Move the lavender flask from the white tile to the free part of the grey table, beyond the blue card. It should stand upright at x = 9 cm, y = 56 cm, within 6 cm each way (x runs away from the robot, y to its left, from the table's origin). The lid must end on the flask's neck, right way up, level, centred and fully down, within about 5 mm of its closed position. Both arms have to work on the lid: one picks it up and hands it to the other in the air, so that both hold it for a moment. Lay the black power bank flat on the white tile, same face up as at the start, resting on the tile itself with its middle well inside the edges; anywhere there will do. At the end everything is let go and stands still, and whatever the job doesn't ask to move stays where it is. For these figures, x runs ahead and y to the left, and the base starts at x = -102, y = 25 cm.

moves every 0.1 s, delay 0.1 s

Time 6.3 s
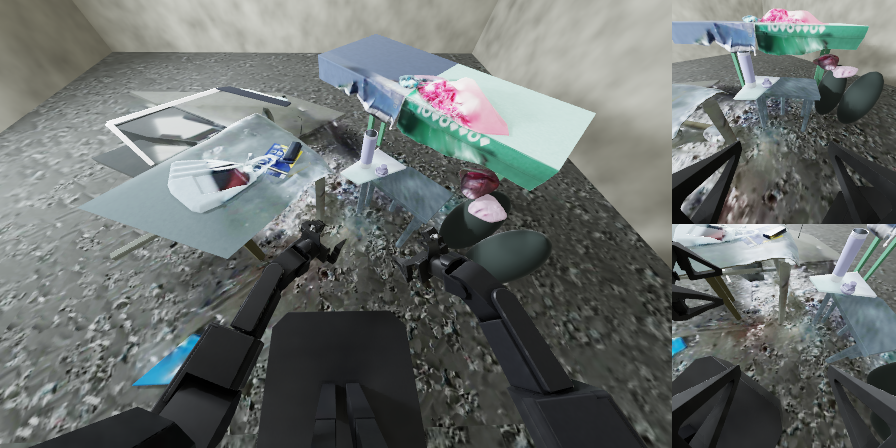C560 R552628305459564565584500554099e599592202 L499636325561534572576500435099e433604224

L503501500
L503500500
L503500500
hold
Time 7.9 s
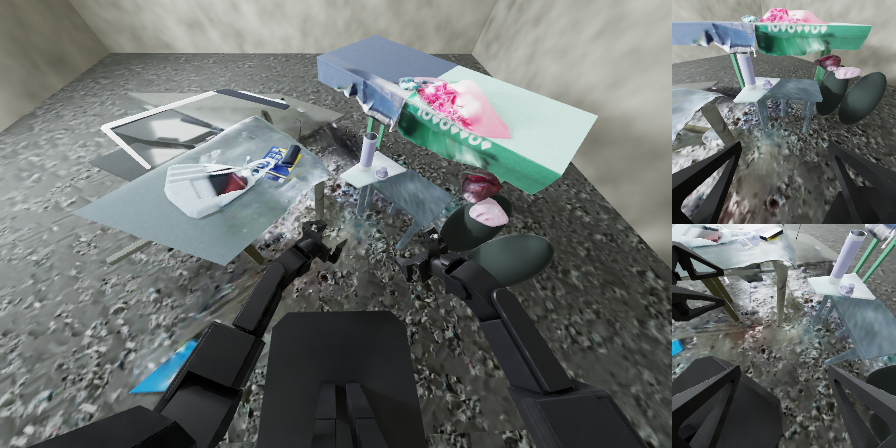C560 R554631304458564565584500555099e602594201 L501638323561534572576500435099e436607222

B522499497
B522498497
B522498498
B522498498
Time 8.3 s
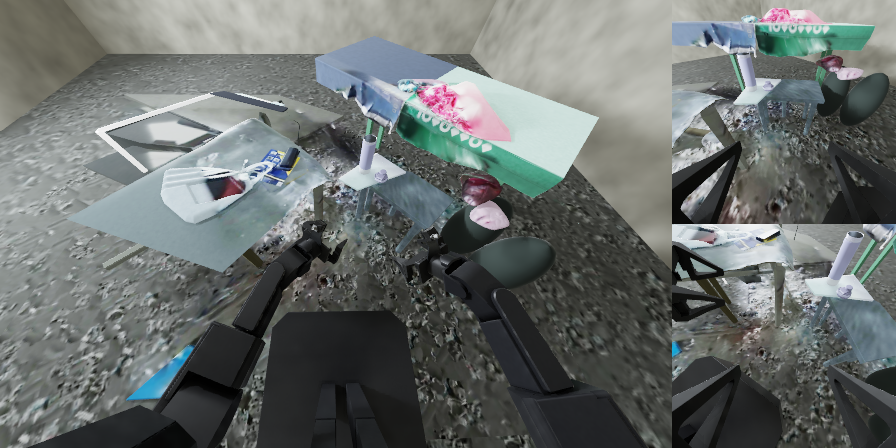C560 R555632302459564565584500554099e603596198 L503640322561534571576500435099e437608221

B521498497
B521499497
B521499497
B521499497
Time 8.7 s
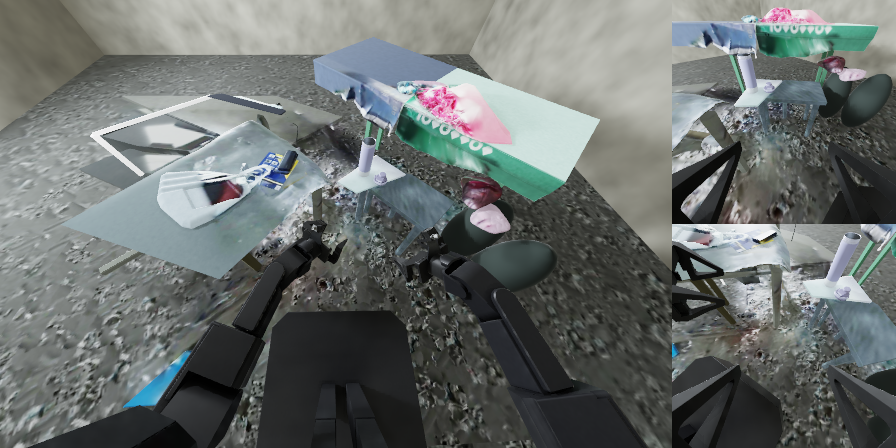C560 R553633305458564565584500554099e601597201 L501641324561534572576500435099e435609223

B521499498
B522498498
B522498497
B522498497
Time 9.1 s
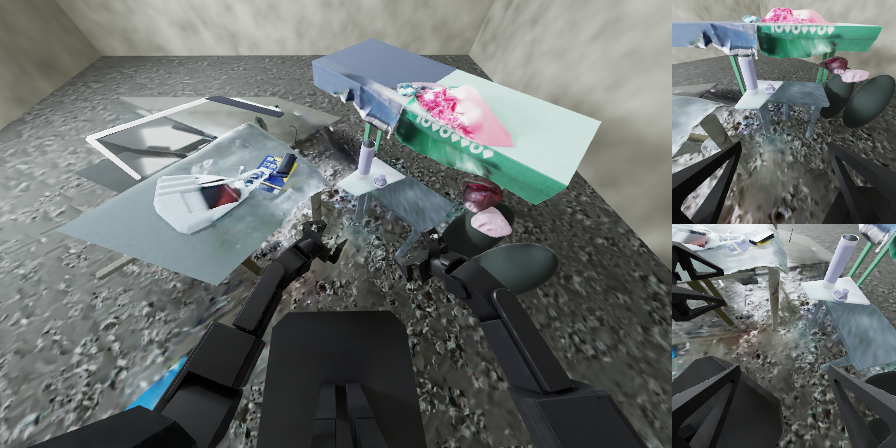C560 R556630308458564565584500554099e603593204 L503637327561534571576500435099e437606227

B522498497
B521499497
B521499498
B521499498
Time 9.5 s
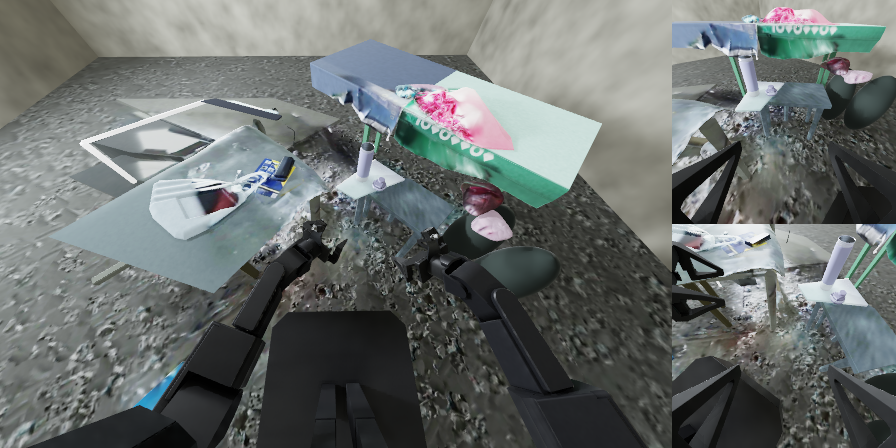C560 R551631304458564565584500554099e599595201 L499639324561534572576500435099e433607223

B521498498
B521498497
B522498497
B522499497
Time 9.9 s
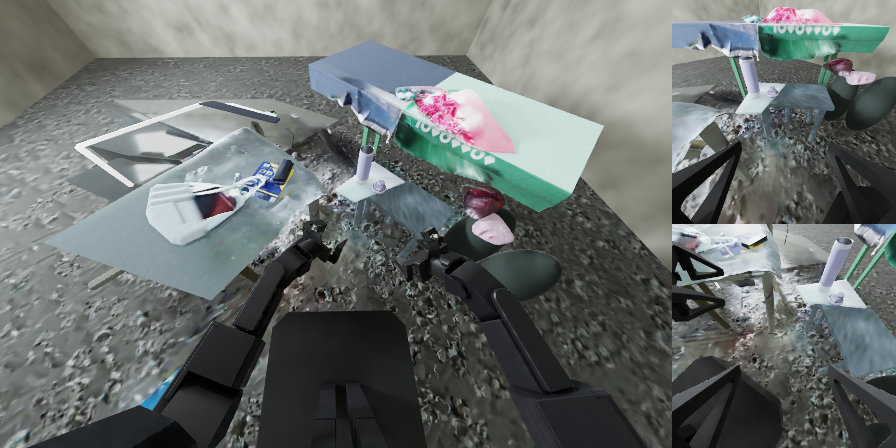C560 R556634302458564564584500555099e604598199 L503641321561534572576500436099e438610220

B522499497
B522499498
B521498498
B521498497
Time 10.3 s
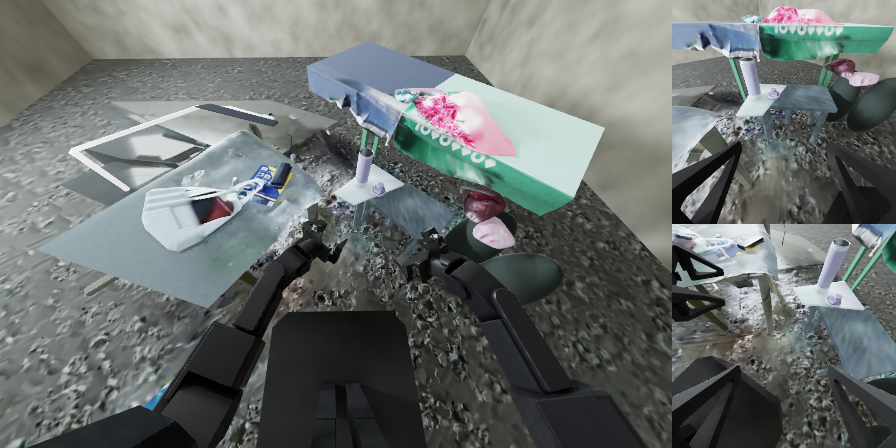C560 R553633304459564565585500553099e600597201 L501641325562534571575500434099e434609224

B521498497
B521499497
B521499498
B521499498
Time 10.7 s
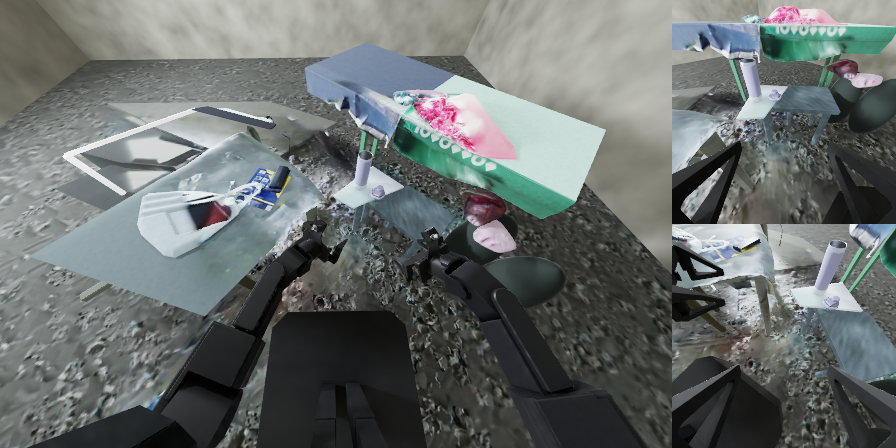C560 R552633303458564565584500554099e600596200 L500640323561534572576500435099e434609222

B522499497
B522498497
B522498497
B522498497
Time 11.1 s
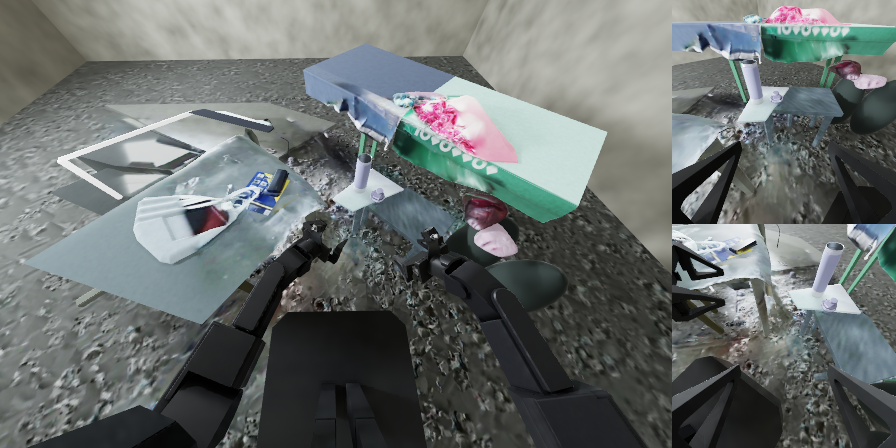C560 R550635301458564565584500554099e598599197 L498642320561534571576500435099e432611219

B521499497
B521499498
B521499498
B521499498
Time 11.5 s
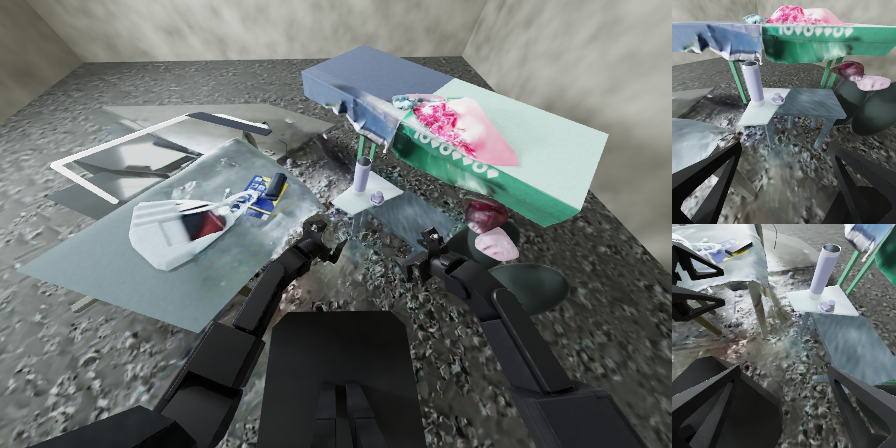C560 R553631304458564565584500554099e600595201 L500639323561534571576500435099e434607223

B521498497
B521498497
B522498497
B522498497
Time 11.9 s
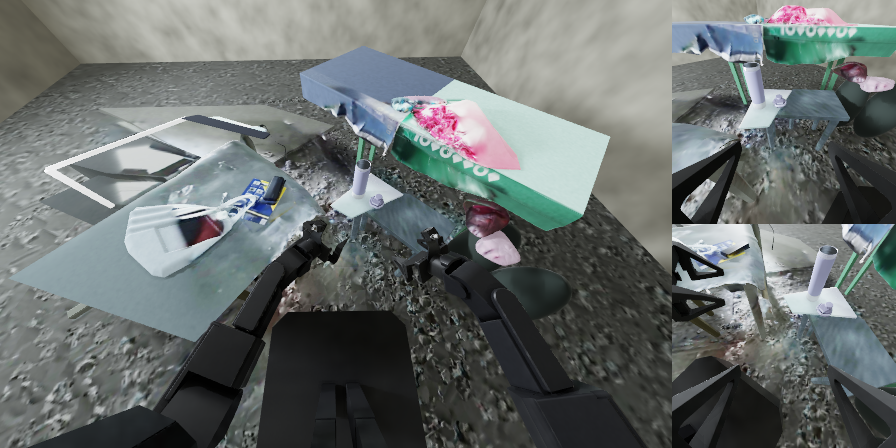C560 R553630304458564564583500555099e602594201 L500638323561534572577500436099e435607222

B522499498
B522499498
B521499497
B521499497
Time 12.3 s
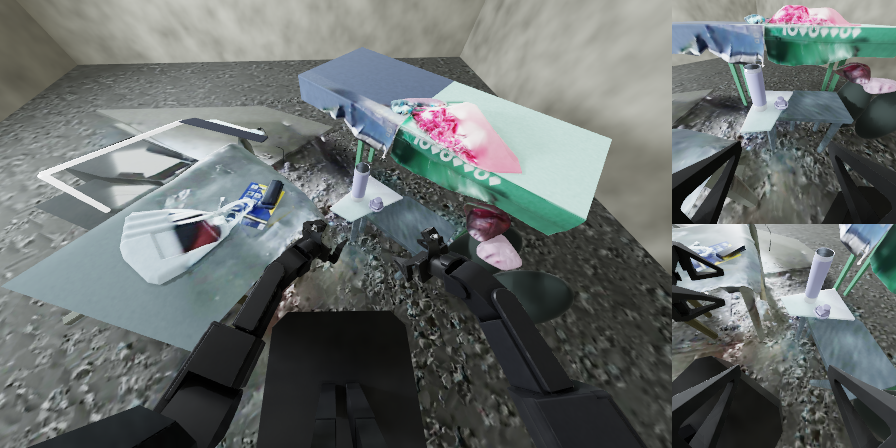C561 R552631301460564566586500552099e597595196 L501639322563534570574500433099e432607223

B521498497
B521498498
B521498498
B522499497
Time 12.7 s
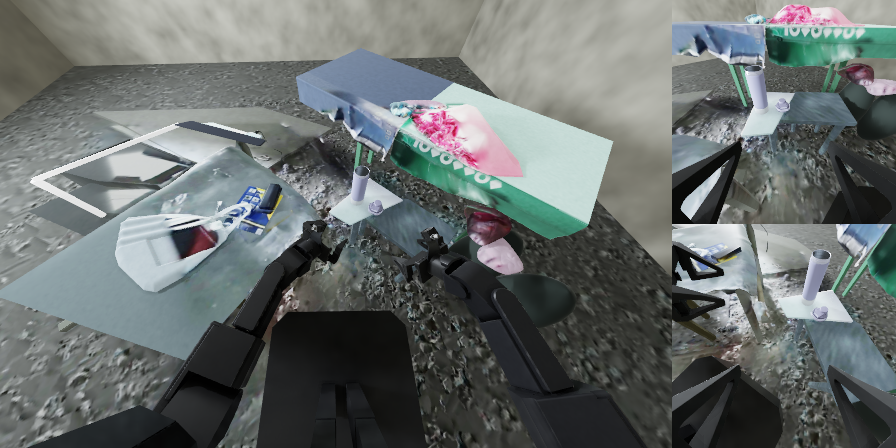C560 R557633304458564565584500554099e605597200 L505641323561534571576500435099e439609223

B522499497
B522499497
B522499497
B521499498
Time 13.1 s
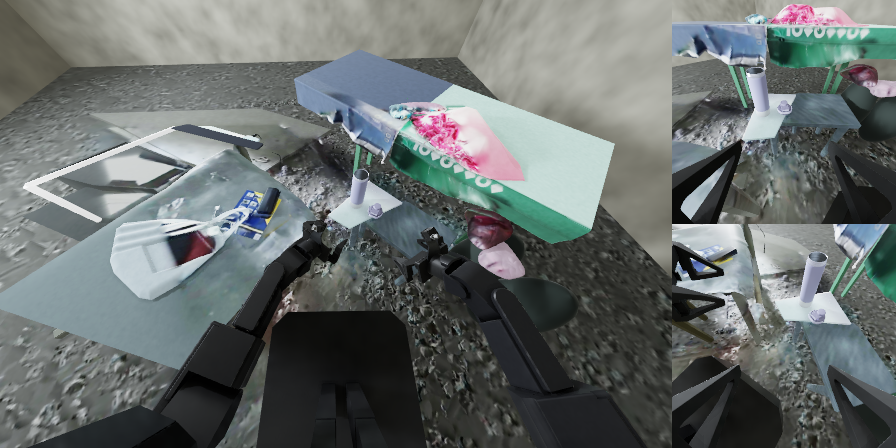C560 R553630304458564565584500554099e601594200 L501638323561534571576500435099e435606222

B521499498
B521498497
B521498497
B522498497
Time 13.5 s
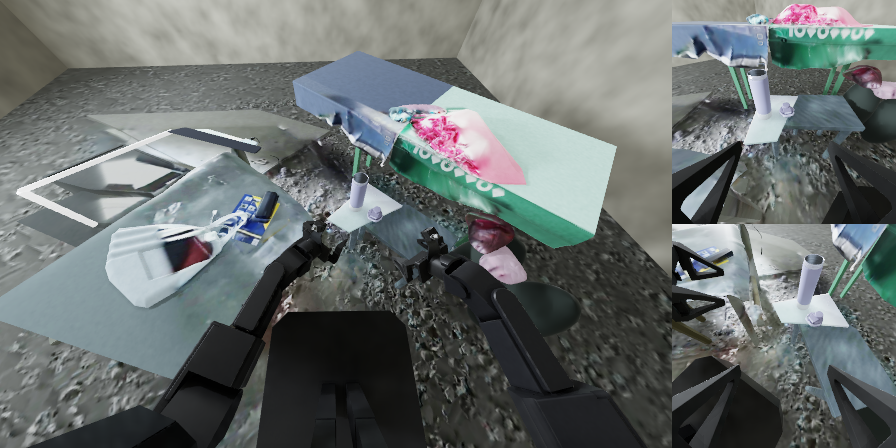C560 R550632304459564565584500554099e597596201 L498640324562534571576500435099e432608224

B522499497
B522499498
B522499498
B521499498
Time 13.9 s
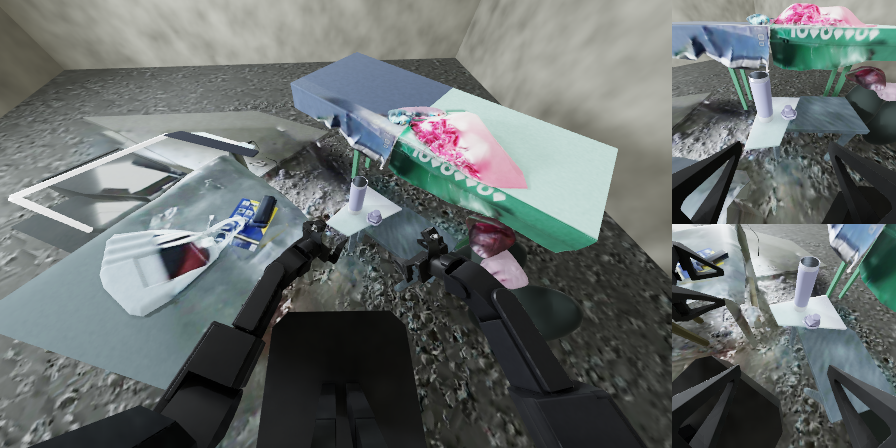C560 R554631304458564564584500555099e603595201 L502639323561534572577500436099e437607222

B521498497
B521498497
B521498497
B521499497
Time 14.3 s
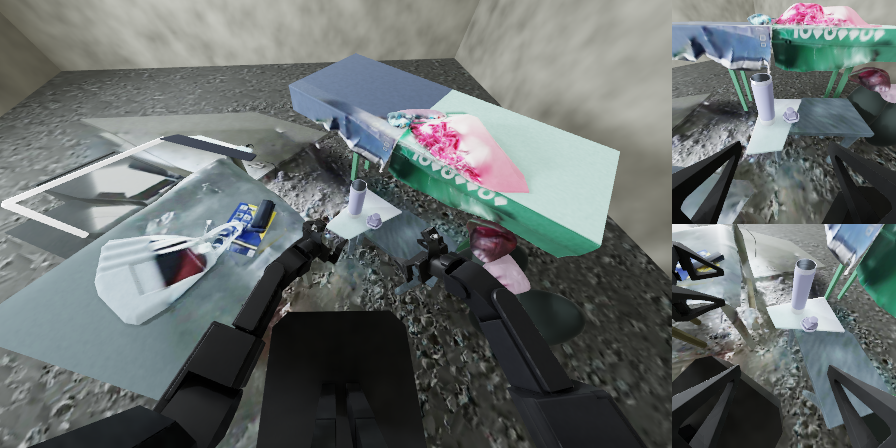C560 R554632302459564565584500554099e601596199 L502640322562534571576500435099e436608222

B522499498
B522499497
B522499497
B522498497
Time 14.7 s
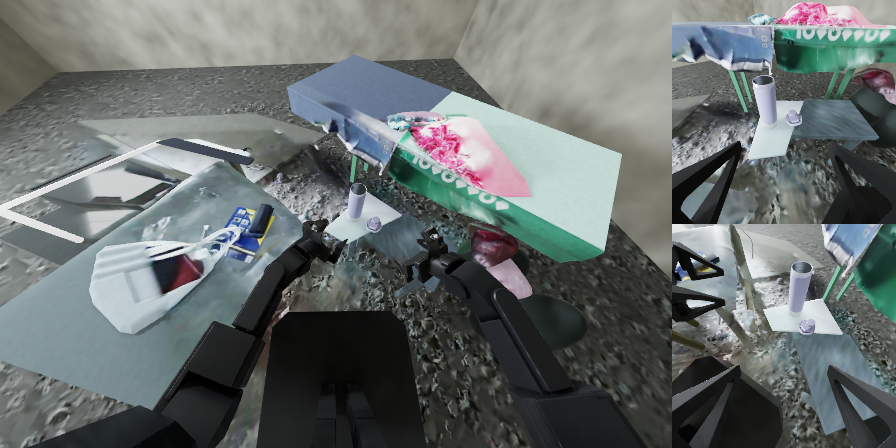C559 R555630305458564565584500554099e603594202 L502638324561534572576500435099e437606223

B521498497
B521498498
B521499498
B521499497
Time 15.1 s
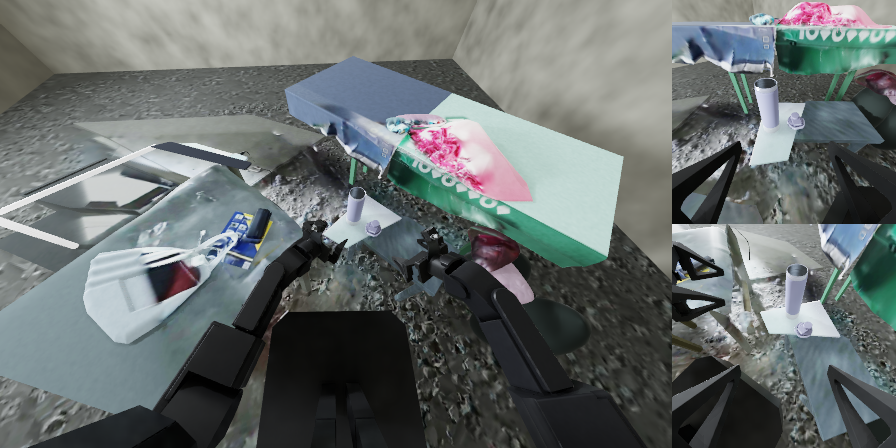C560 R554630302458564565584500554099e602594199 L502638321561534572576500435099e436606220

B521499497
B521499497
B522499498
B522499498
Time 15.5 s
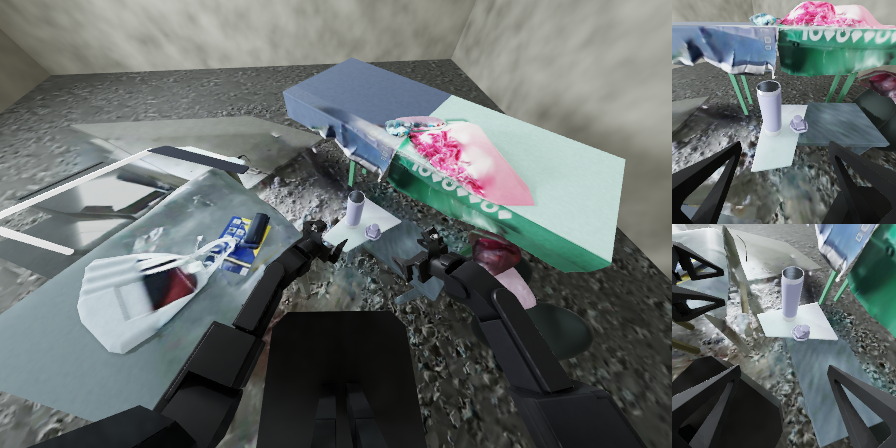C560 R551630306459564565584500554099e599594202 L499638325561534571576500435099e433606225

B522499498
B522498497
B521498497
B521498497
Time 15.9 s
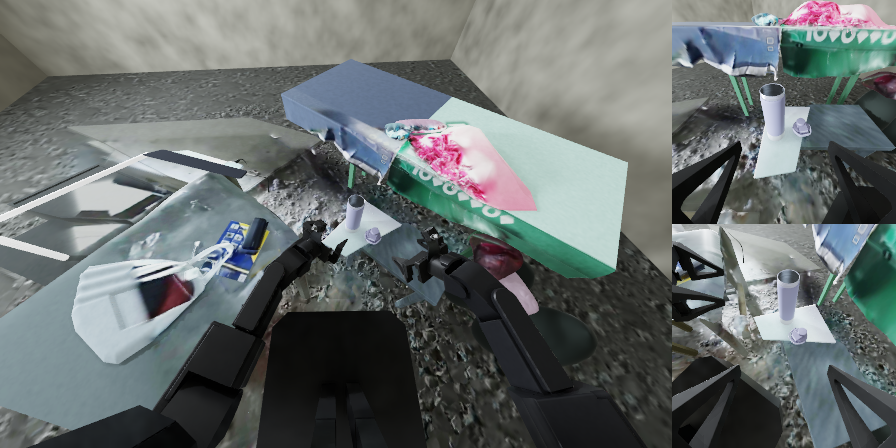C560 R553633303458564565584500554099e601597199 L501640323561534571576500435099e435609222

B521499497
B521499498
B521499498
B522499497
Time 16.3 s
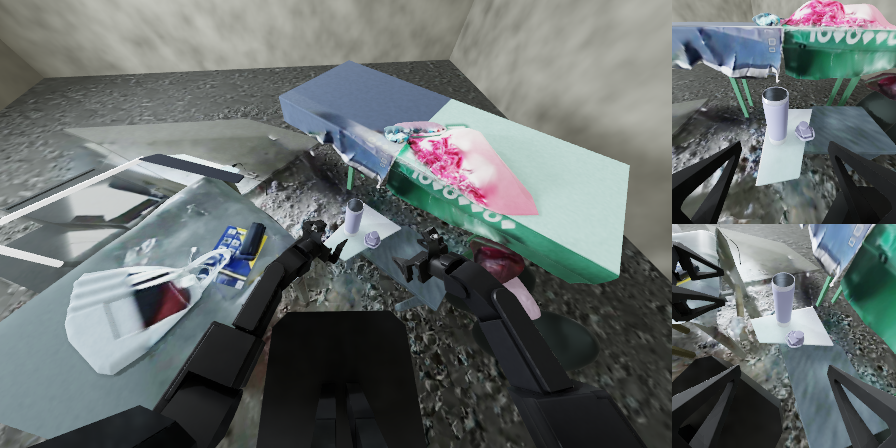C560 R552631303458564565584500554099e600595200 L500639323561534571576500435099e434607222

B522499497
B522499497
B521499497
B521498498
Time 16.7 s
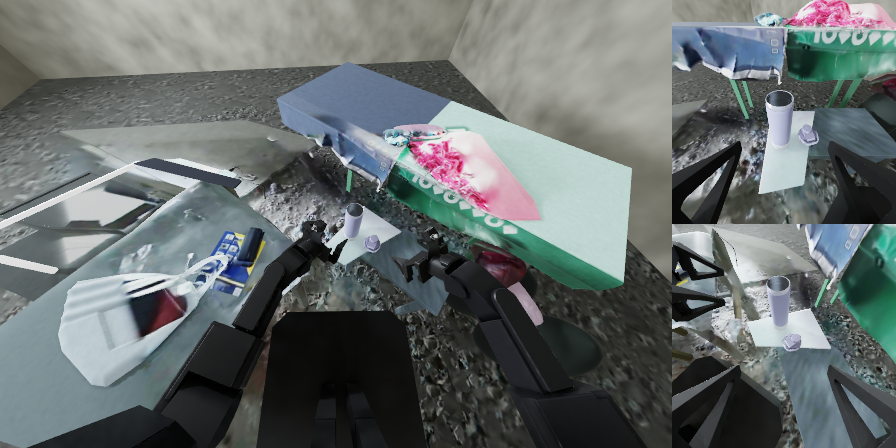C560 R554632304458564565584500554099e602596201 L501640324561534572576500435099e436608223

B521498498
B521498498
B522499497
B522499497
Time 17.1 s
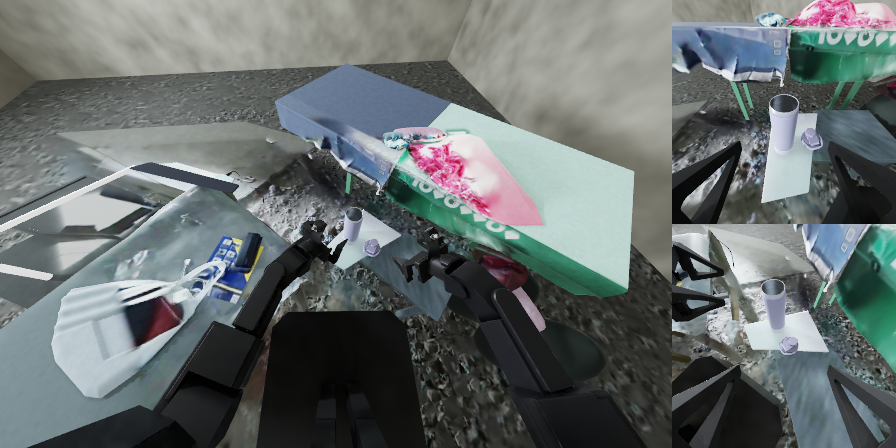C560 R554630307458564564584500555099e602594204 L501638327561534572576500435099e436606226

B522499497
B522499497
B516499498
B511499499
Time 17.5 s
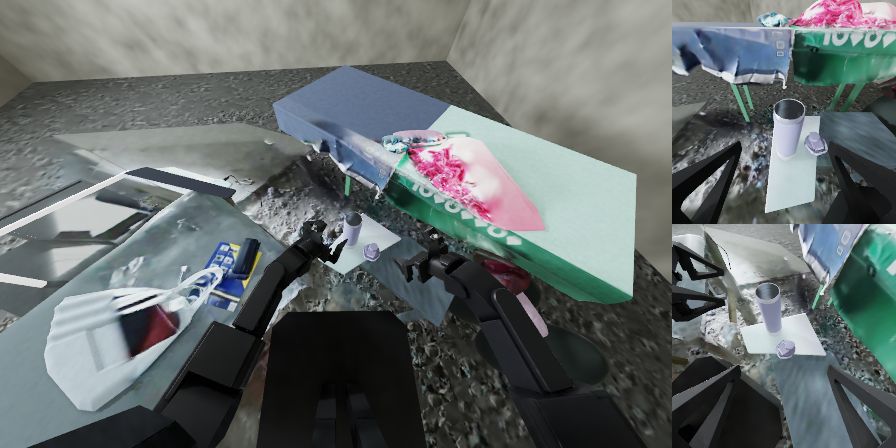C560 R554630305458564565584500555099e602594201 L502637324561534572576500435099e436606223

B506499500
hold
hold
hold
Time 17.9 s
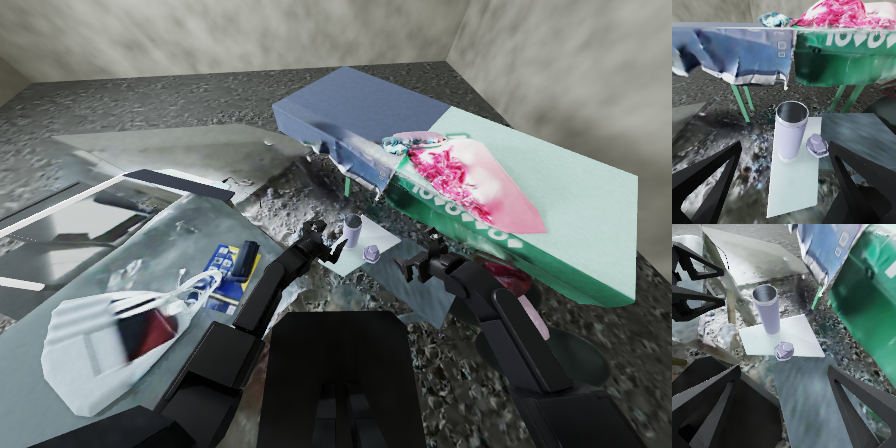C560 R557633307458564564584500555099e605597204 L504641326561534572576500435099e440609226

L509511506
L518521511
L517519509
L519520508
L518525510
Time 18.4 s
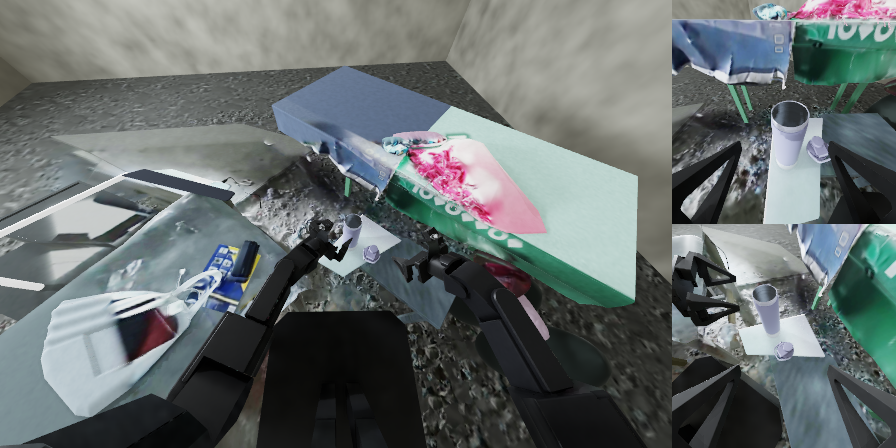C560 R557633307458564564584500555099e605597204 L509646330561533572576501435099e444610231

L523527515
L525521516
L521518518
L520517518
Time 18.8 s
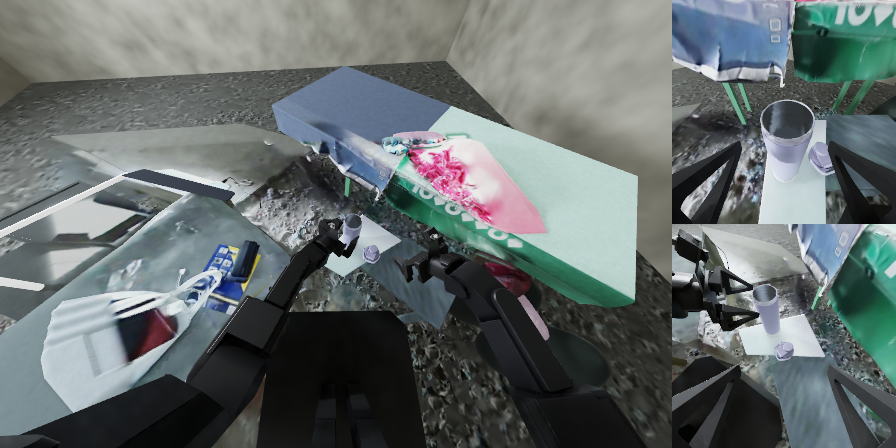C560 R557633307458564564584500555099e605597204 L517653336561533572576501435099e450610239

L517514515
L515512511
L511510507e505496519
L508509505e502496516
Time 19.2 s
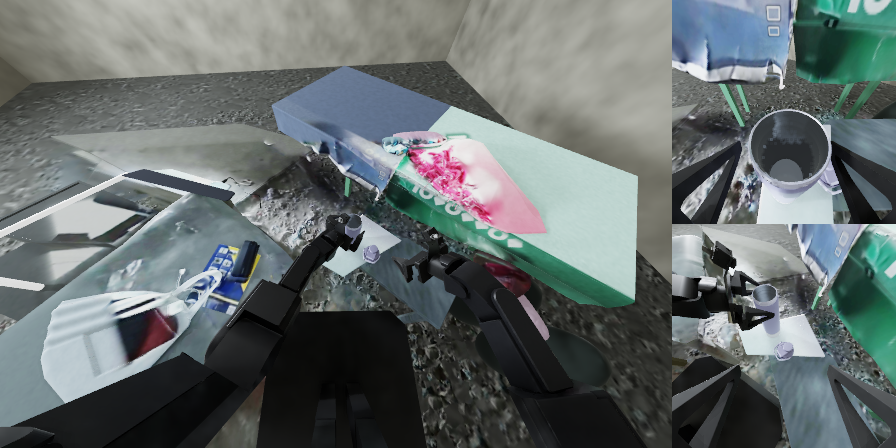C560 R557633307458564564584500555099e605597204 L522656342561533572577500436099e455609248

L505506502
L498506502
L500505499499501501485
L501503499500501500485
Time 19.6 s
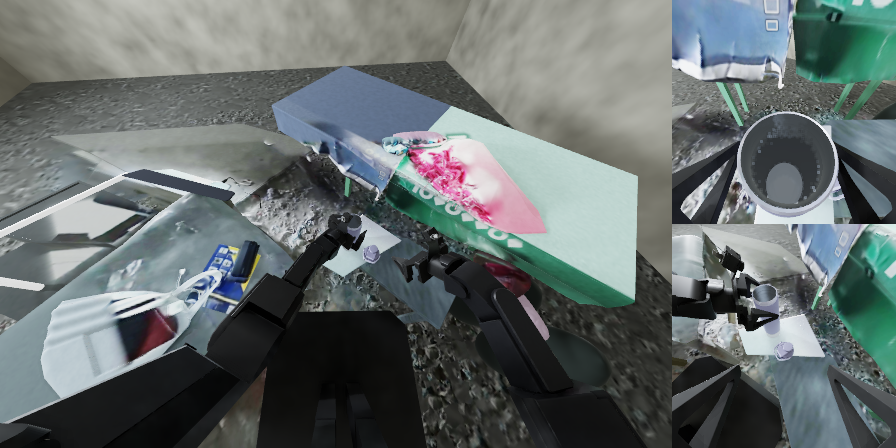C560 R557633307458564564584500555099e605597204 L524658344561534572576500435096e455608252

L500501501500501500492
L499502500
hold
L499502500
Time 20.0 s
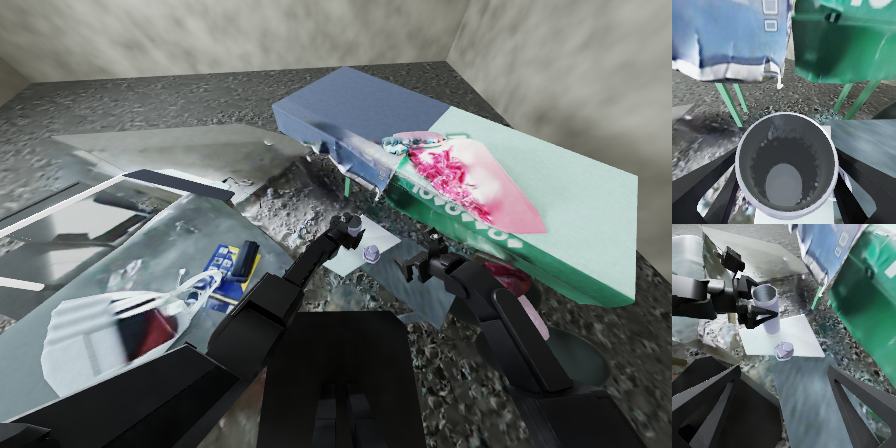C560 R557633307458564564584500555099e605597204 L524658344562534571576499435083e455608252

L499501500500500500460
L499501500500500500460
L499500500500500500460
L499500500500500500460
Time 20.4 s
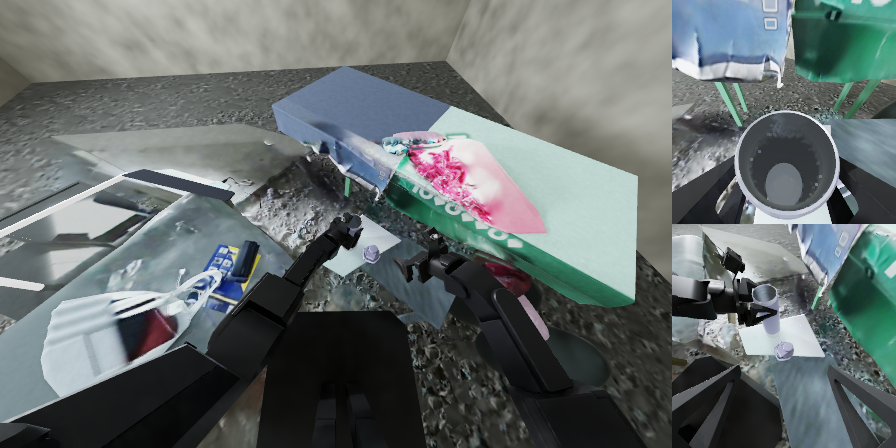C560 R557633307458564564584500555099e605597204 L524658344562534571576499435065e455608252

L500500500500500500460
L501500500500500500460
L500495500
L499492500
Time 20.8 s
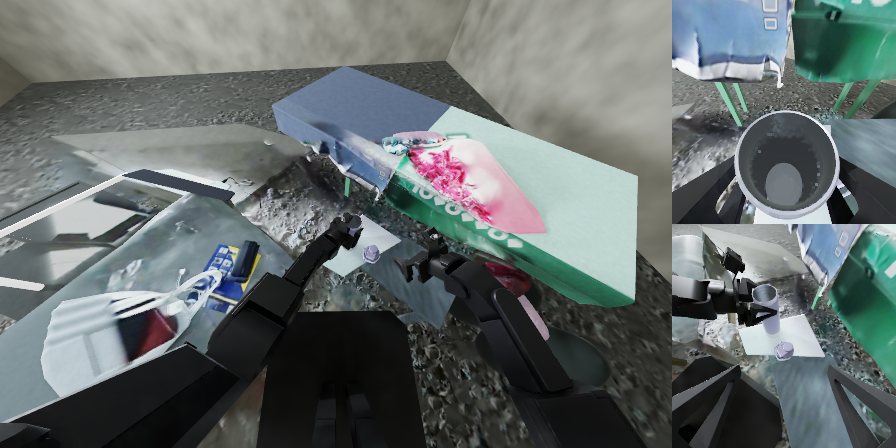C560 R557633307458564564584500555099e605597204 L524658344562534571576499435065e455608252

L500482500
L501470501
L501455503504499497490
L499443509505499497490
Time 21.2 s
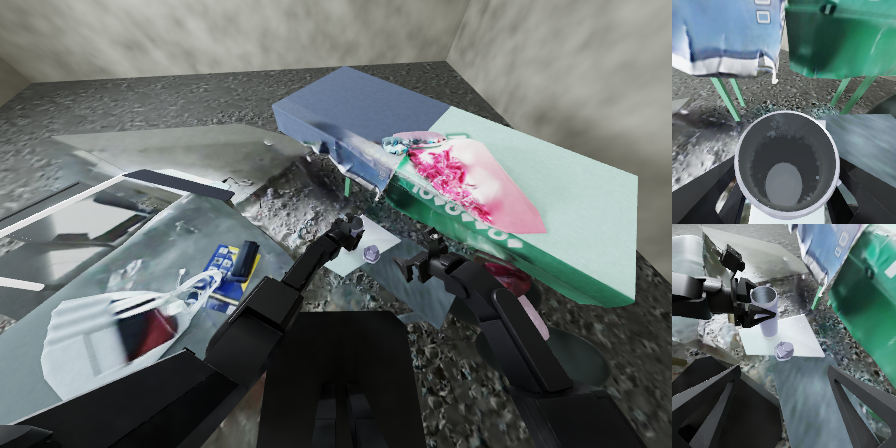C560 R557633307458564564584500555099e605597204 L525657340561540568575498434065e454609249

L499449514507499496490e491500499
L498465513507499496490e493499503
L498484507505500499490
L499487505503500499490
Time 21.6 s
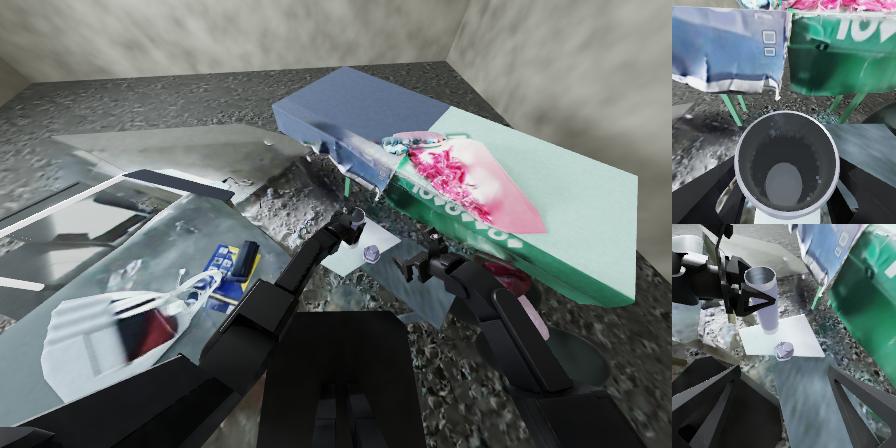C560 R557633307458564564584500555099e605597204 L525646342561537570576498435065e453609247

L501487505503500499490
L501487505503500499490
L501487505503500498490
L500491504
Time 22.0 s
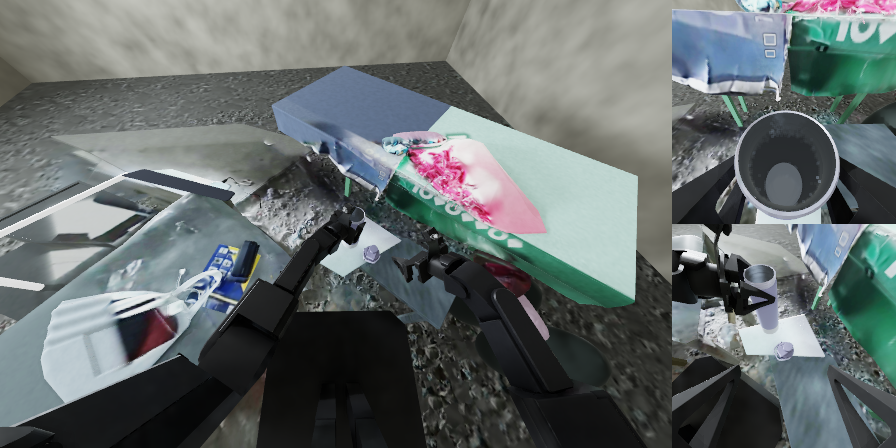C560 R557633307458564564584500555099e605597204 L525645343562536570575498434065e452609247

L499495503
L499497503
L499498502
L500498502
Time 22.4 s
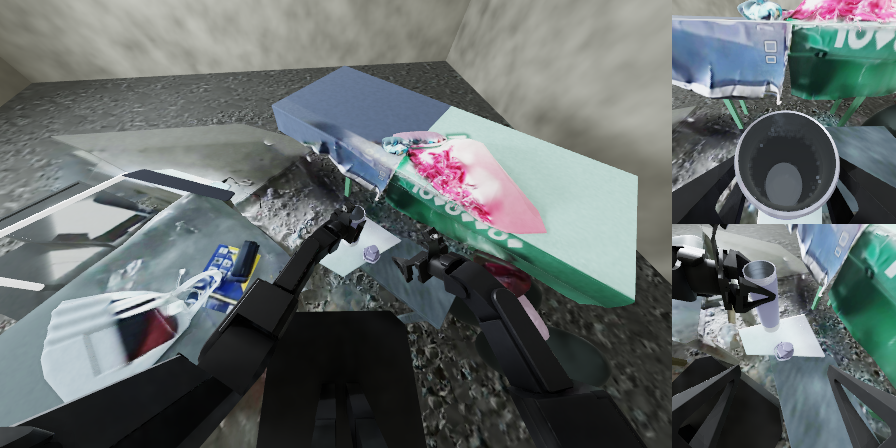C560 R557633307458564564584500555099e605597204 L525644343562535570575499434065e452609247

hold
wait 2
L496490499
L492479499
L484469500502498500490
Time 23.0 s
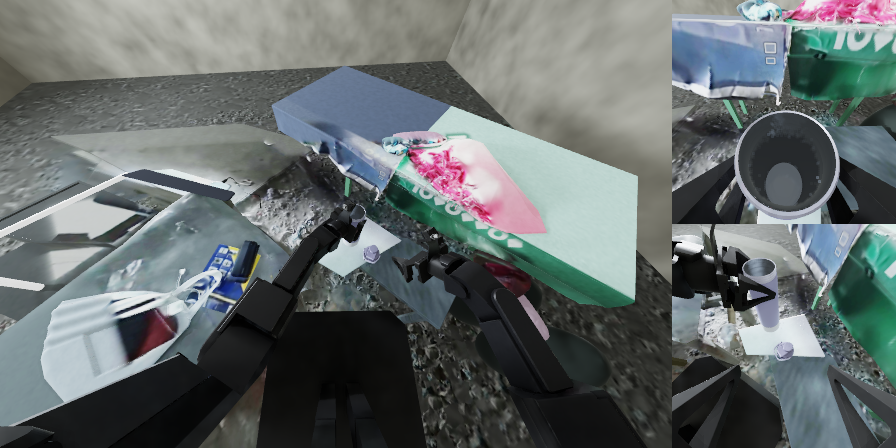C560 R557633307458564564584500555099e605597204 L524641343562536570575498434065e451609247

L477468499501496500490
L476471497501496499490
L472475497501494499490
L468478497501493499490
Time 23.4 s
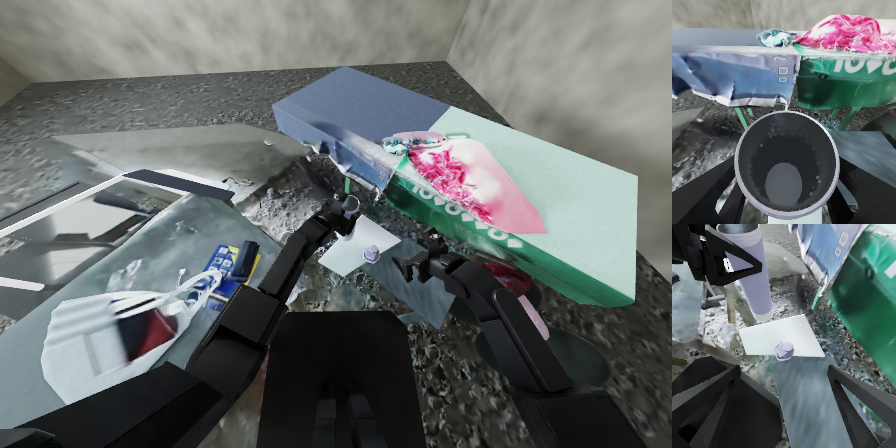C560 R557633307458564564584500555099e605597204 L517629343560535572577499437065e447609243

L466480497501493499490
L463484497500492500490
L462486497500491500490
L462487496500491500490
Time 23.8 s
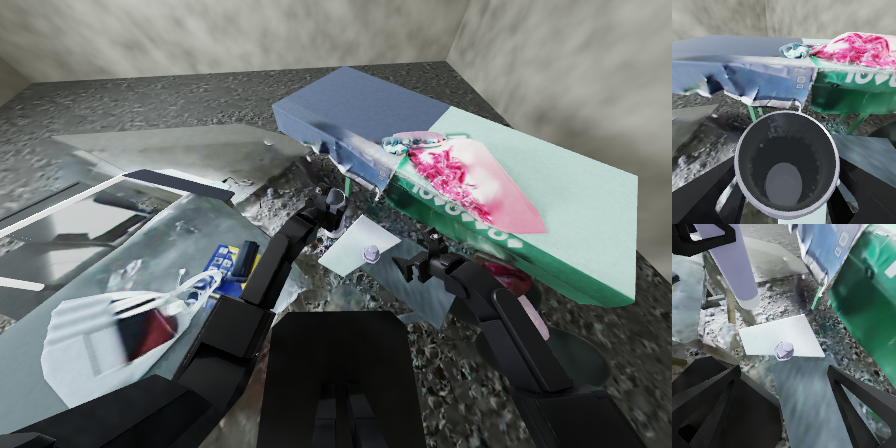C560 R557633307458564564584500555099e605597204 L505621343553534578583499444065e443609237

L474493496500494500490
L473493497500494500490
L468491497500493500490
L460489496500491500490
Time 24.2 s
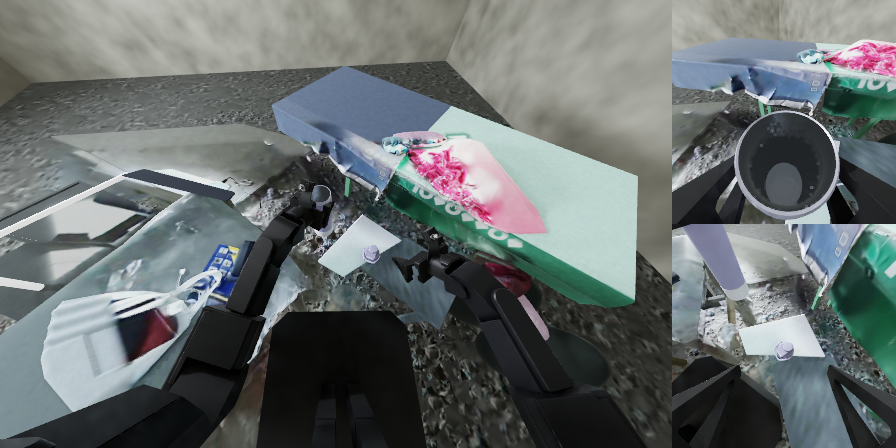C560 R557633307458564564584500555099e605597204 L494617342546534582587498452065e440609232

L470494497500493501490
L472495496500494500490
L469496496499494500490
L458495496499492501490
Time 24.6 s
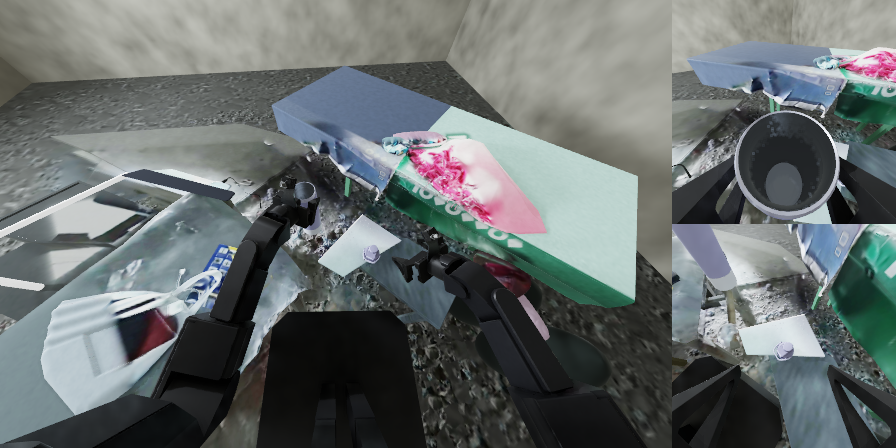C560 R557633307458564564584500555099e605597204 L483613341539533586591497459065e437608228

L468498497499494501490
L471498496500494501490
L468499496500494500490
L457499495499492501490
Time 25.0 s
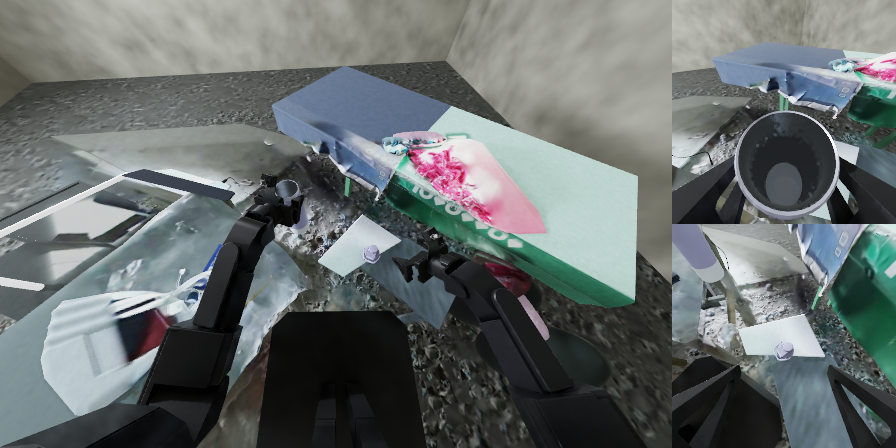C560 R557633307458564564584500555099e605597204 L472610341533533589594497466065e433607225

L466501497499494502490
R499504502500503500500 L470501496499495501490
R498508504500505500500 L468502496499495500490
R495510503500506501500 L456503495499493501490
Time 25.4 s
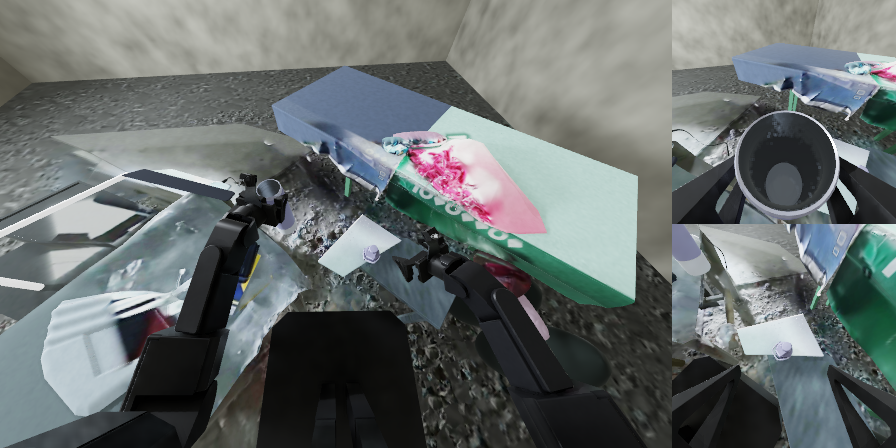C560 R558633308460564565585498553099e605597204 L461609340526533591596497473065e429606222

R492509501499504502500 L465504496499494502490
R490514502499506502500 L468506496499494502490
R492519506500510501500 L466507496499495501490
R486525505498512503500 L455508495499493501490
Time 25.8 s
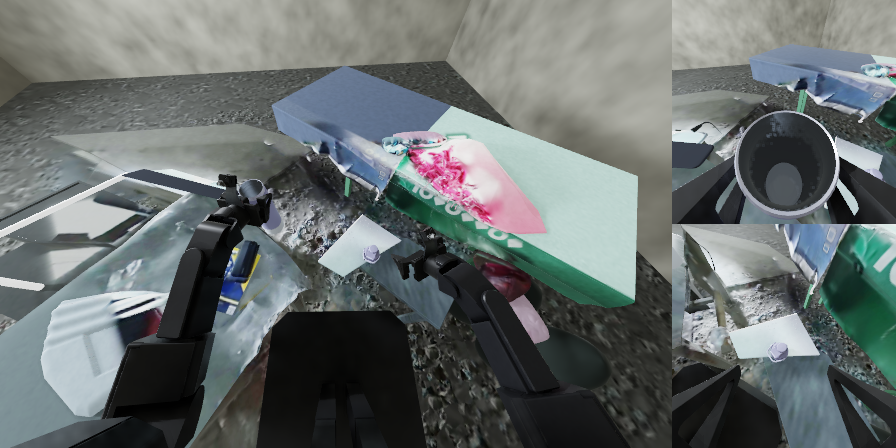C560 R558636309466563570589497546099e600599203 L449608339520532592598497480065e425604219

R487518502498507503500 L462510496498494502490
R490517504499507502493 L465513496497494501490
R493518507500510501493 L463513495497494500490
R486522508499512502500 L452512495497492501490
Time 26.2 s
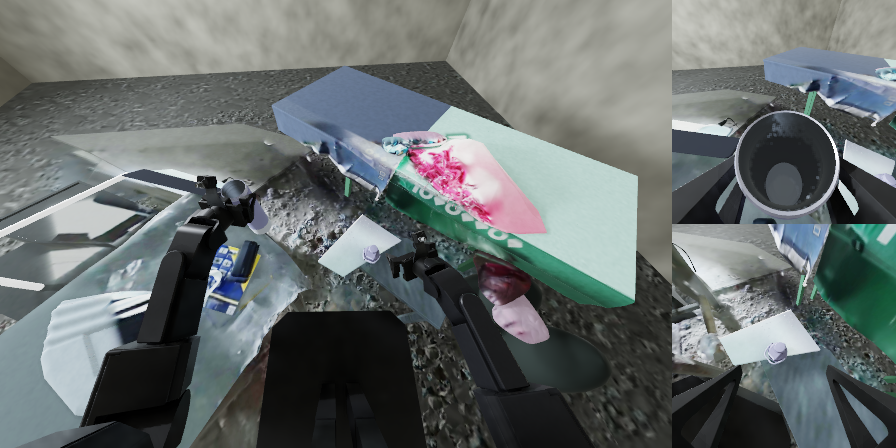C560 R556643311475563573594498534094e592603202 L438608338515531594599497485065e421602217

R486515505499508502500 L461512495497494502490
R487514506499507503500 L464511496497494502490
R492517509500510501500 L462511495498494501490
R487522510499512502500 L452512494498493501490
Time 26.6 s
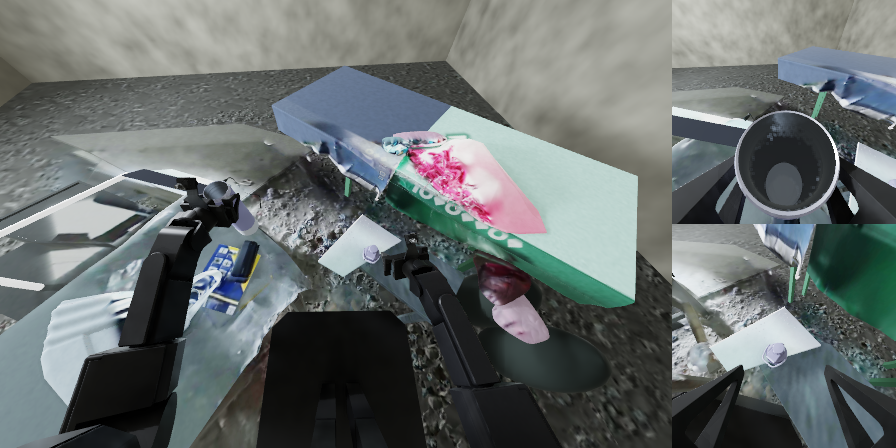C560 R554649313485563576598498521092e582606202 L426608338509532594600497492065e418600215

R487516506498507503500 L460512495497494502490
R488515506499507502493 L462513495496494502490
R492517509500511500493 L460512495497493501490
R485523509499512502500 L450512494498492501490
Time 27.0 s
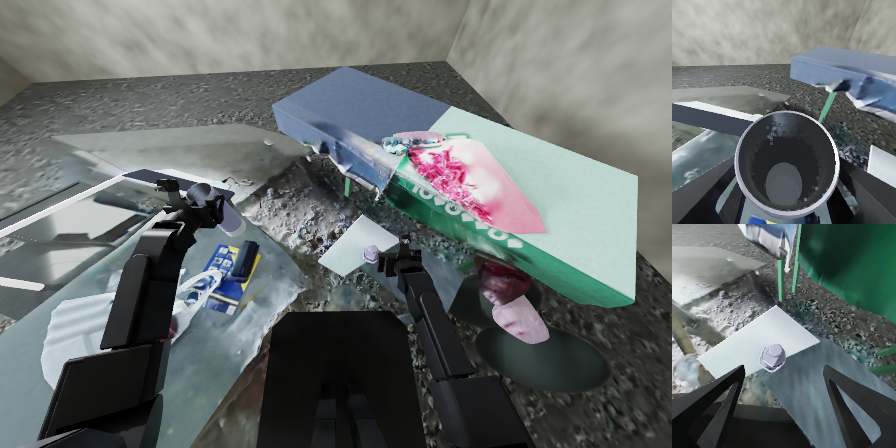C560 R553655315495563577600498508087e574608204 L415609337503532595600497498065e415598214

R485516506499507503500e486504512 L462510494498494501490
R489518506499508502500e489504515 L471524494497495501490
R489522509500511500500 L477536494497496500490
R489522508498510501500 L478539493495496500490
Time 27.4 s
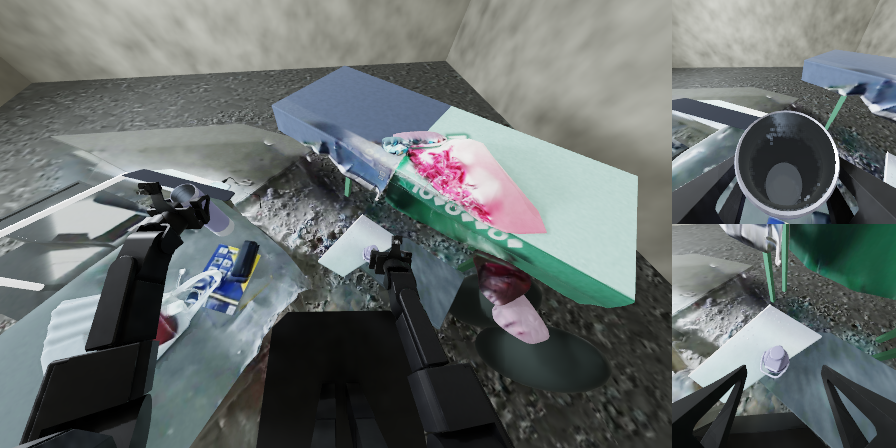C560 R551661318506562578600499494085e566610209 L404612337498530595600498503065e412597213

R479523508498510503494 L485530494495497500490
R487523508499512502494e483504524 L493518496497499501490
R488524507498511502500e489503527 L495513497
R485519507498506501500 L494512497
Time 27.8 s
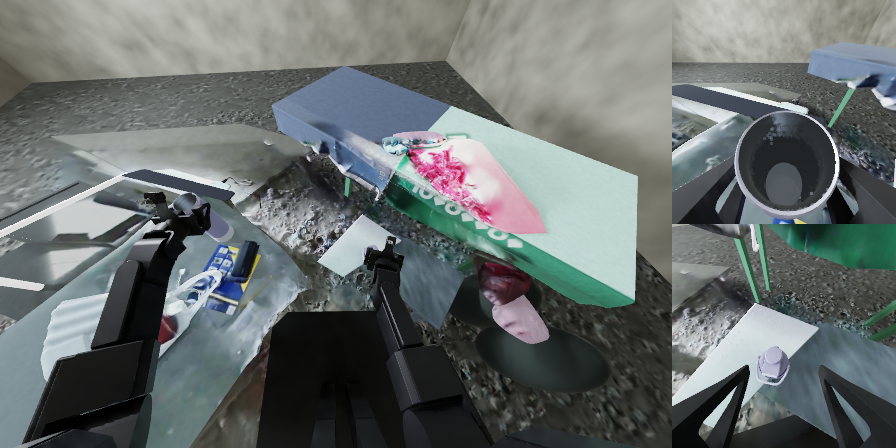C560 R548669321519563575597500476079e558611216 L401619336496532595600498505065e412597213

R488516505498507501500 L494511497
R485514504499506502500 L494510497
R486511504499505503500e496501517 L495509497
R491510502498505502500e502501517 L495509497
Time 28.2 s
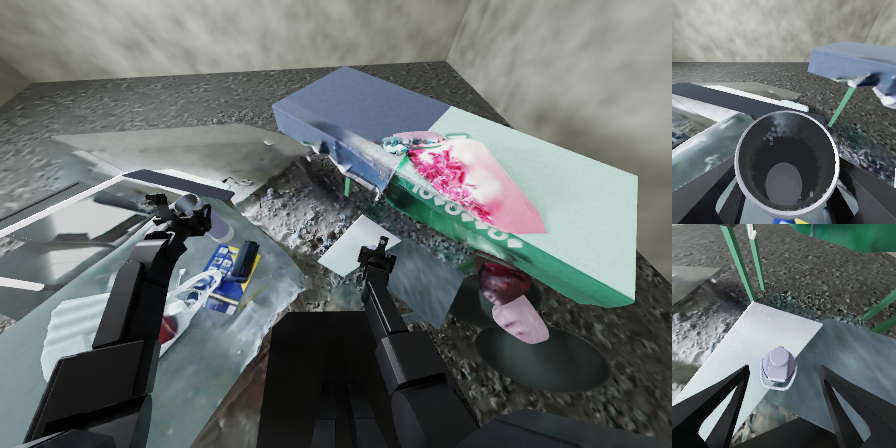C560 R546674322525564573594500467079e555612222 L401620335496533594600498505065e412597213

R490507506500501499500 L495509497
R497508506500503500500 L495510497
R496507503 L496509497
R495504500e506501509 L497510498
